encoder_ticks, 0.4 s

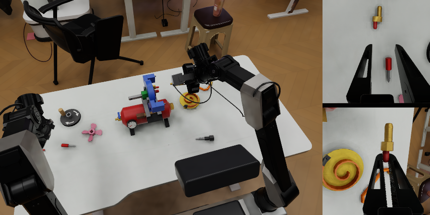R joints 19 133 -122 42 9 -75, 497 -131 132, 51 38 -77, 83 0 56, 7. L joints 10 119 -96 48 17 -56, 398 442 95, 26 39 -89, 91 -39 9, 28. Camera -51 109 805, 55 -16 -82, -27 -96 0
2263,3556,659,2529,2150,1200,7,2163,3404,961,2599,2245,1413,28

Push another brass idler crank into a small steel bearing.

2314,3518,736,2441,2162,1236,0,2173,3454,940,2579,2281,1465,28
